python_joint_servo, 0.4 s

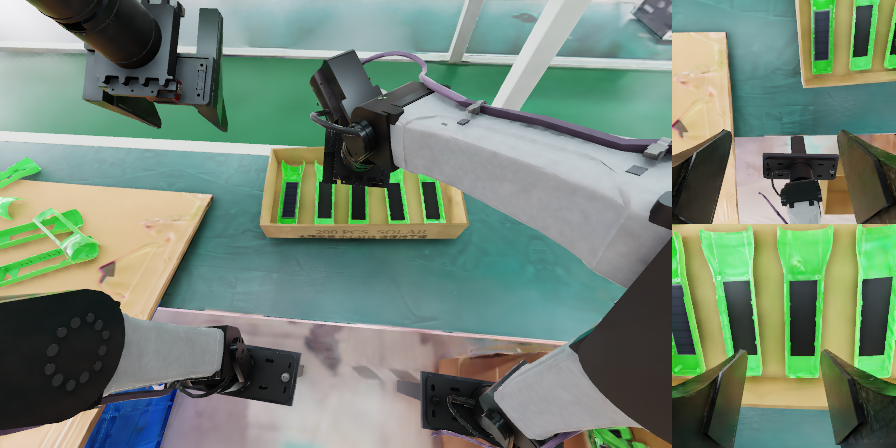R joints 41 103 81 -36 16 33, 346 50 128, 56 12 -82, 8 -99 -9, 59. L joints 12 87 110 -87 5 9, 277 258 312, 44 1 -90, 3 -100 0, 87. Camera 23 28 549, 46 8 -88, 13 -99 -2
right.servo_j([0.710, 1.801, 1.412, -0.630, 0.278, 0.577])
right.gripper.move(0.059)
left.servo_j([0.205, 1.510, 1.917, -1.523, 0.080, 0.160])
left.gripper.move(0.087)

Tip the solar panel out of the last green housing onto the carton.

right.servo_j([0.740, 2.017, 1.742, -0.767, 0.185, 0.649])
right.gripper.move(0.058)
